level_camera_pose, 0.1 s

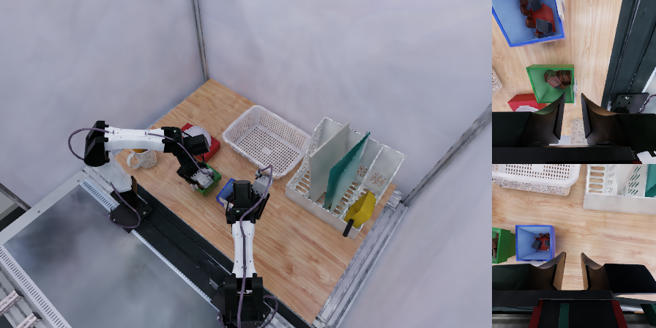R 40 1077 527, 39 67 63, 85 1 -53, 31. L -209 1100 649, 26 94 -21, -66 1 -75, 29. Camera 1235, 0 84 55, 100 0 0
R510769382539567563585501447031 L448775412526594479434501425029

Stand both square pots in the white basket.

R510769382539567563585501447030 L447766412528594480438501421029
